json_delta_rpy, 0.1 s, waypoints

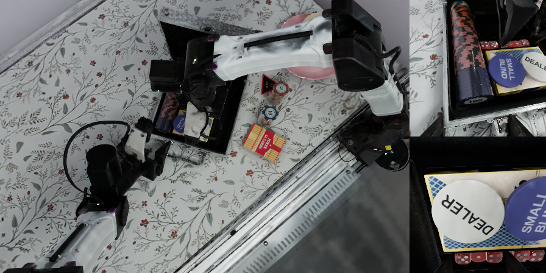R 303 -92 36, 0 -1 -100, 84 55 0, 51. L 316 52 31, 27 -80 -53, -92 -38 11, 62. Camera 107 62 767, 18 -14 -97, -65 -76 -1

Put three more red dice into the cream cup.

{"right": {"position": {"x": -1.9, "y": 0.0, "z": -11.2}, "rotation": {"roll": -0.3, "pitch": 0.5, "yaw": 0.4}, "grip": 0.53}, "left": {"position": {"x": -2.0, "y": 2.9, "z": -4.4}, "rotation": {"roll": 0.8, "pitch": 1.9, "yaw": 0.8}, "grip": 0.47}}
